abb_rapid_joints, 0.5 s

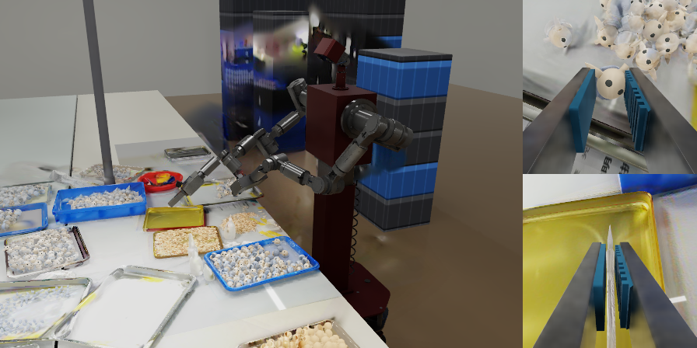R joints 154 -106 18 21 12 -41 -102, 686 -150 47, 77 2 -64, -14 -97 -20, 6. L joints -114 -114 158 -64 -17 45 -3, 390 -186 42, 22 -73 -64, -93 -36 10, 20. Camera 942 1681 839, -32 -88 -34, -94 34 0
T_ROB_R: MoveAbsJ [153.7,-106.3,18.2,21.3,12.4,-40.8,-102.4], vmax, fine, tool0;
T_ROB_R: g_MoveTo 6.1;
T_ROB_L: MoveAbsJ [-114.2,-114.0,157.8,-64.0,-17.4,44.9,-2.5], vmax, fine, tool0;
T_ROB_L: g_MoveTo 20.2;

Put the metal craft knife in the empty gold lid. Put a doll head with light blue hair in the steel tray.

T_ROB_R: MoveAbsJ [153.7,-106.2,18.0,21.7,12.5,-41.0,-102.3], vmax, fine, tool0;
T_ROB_R: g_MoveTo 17.1;
T_ROB_L: MoveAbsJ [-112.2,-115.2,155.4,-64.5,-15.1,46.5,-0.7], vmax, fine, tool0;
T_ROB_L: g_MoveTo 32.8;
